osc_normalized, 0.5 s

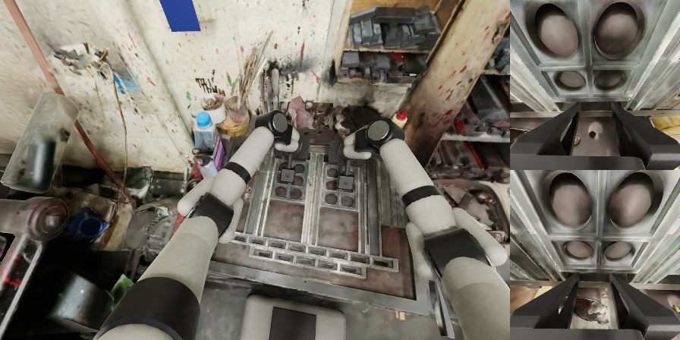R 590 -91 22, 30 -3 -95, 2 100 -2, 49. L 594 74 23, 31 1 -95, 2 100 2, 50. Camera 123 43 735, 48 17 -86, 17 -98 -10

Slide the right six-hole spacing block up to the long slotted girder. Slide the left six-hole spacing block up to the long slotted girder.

[0.003, 0.008, -0.061, 0.004, -0.004, 0.005, -0.10, 0.009, -0.004, -0.058, -0.006, -0.006, -0.006, -0.11]
